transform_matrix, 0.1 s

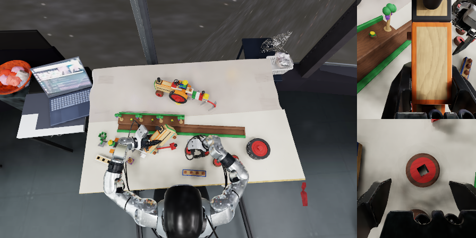R 287 -63 49, -2 51 -86, 100 3 0, 75. L 327 118 144, 27 -85 -46, -82 -45 35, 31. Camera 77 4 1031, 37 1 -93, -3 -100 -2
right matrix: -0.027 1.000 -0.015 0.287 0.860 0.031 0.510 -0.063 0.510 0.001 -0.860 0.049; gripper: 0.075
left matrix: 0.505 -0.821 0.267 0.327 -0.286 -0.451 -0.846 0.118 0.815 0.350 -0.462 0.144; gripper: 0.031

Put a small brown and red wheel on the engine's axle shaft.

right matrix: -0.012 1.000 -0.019 0.288 0.862 0.020 0.507 -0.065 0.507 -0.010 -0.862 0.049; gripper: 0.074
left matrix: 0.500 -0.826 0.261 0.327 -0.283 -0.441 -0.852 0.117 0.818 0.353 -0.454 0.146; gripper: 0.018
